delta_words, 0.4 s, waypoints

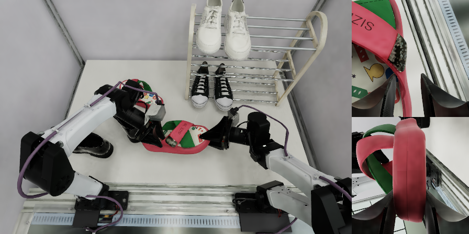R 102 692 320, -90 27 34, 24 96 -13, 28. L -54 658 294, 82 43 -37, -30 -22 -93, 25. Camera 861, 0 86 51, 100 1 0

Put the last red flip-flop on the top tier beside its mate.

R right 23 up 12 away 1 cw 4 close 28 L left 33 up 16 away 24 ccw 5 tipleft 12 open 6
